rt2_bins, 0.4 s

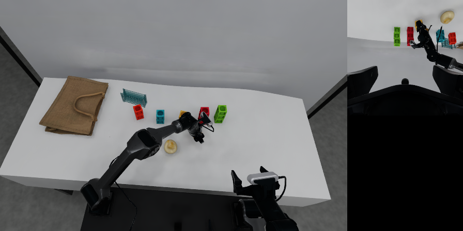R 105 -264 342, 85 19 -49, -21 98 1, 100. L 384 -112 40, 18 -28 -95, 84 54 0, 44. Camera -121 2 1101, 50 2 -86, 7 -100 2

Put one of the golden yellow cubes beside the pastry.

0 128 128 128 128 128 128 0 128 128 120 128 128 128 183
